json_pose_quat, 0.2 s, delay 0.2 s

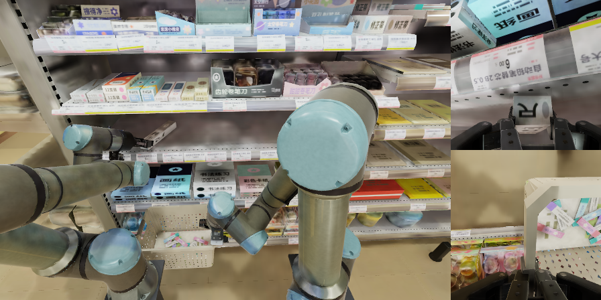R 202 44 571, 40 11 -91, 0 99 12, 4. L 440 322 844, 77 -32 -55, 38 92 0, 37. Camera -329 15 1316, 83 -3 -56, -4 -100 -1
{"right": {"position": [0.202, 0.044, 0.571], "rotation": [0.204, 0.013, 0.977, 0.058], "gripper": 0.004}, "left": {"position": [0.440, 0.322, 0.844], "rotation": [0.467, 0.171, 0.862, -0.095], "gripper": 0.037}}

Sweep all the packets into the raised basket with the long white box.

{"right": {"position": [0.210, 0.057, 0.561], "rotation": [0.206, 0.015, 0.977, 0.059], "gripper": 0.000}, "left": {"position": [0.440, 0.323, 0.843], "gripper": 0.000}}
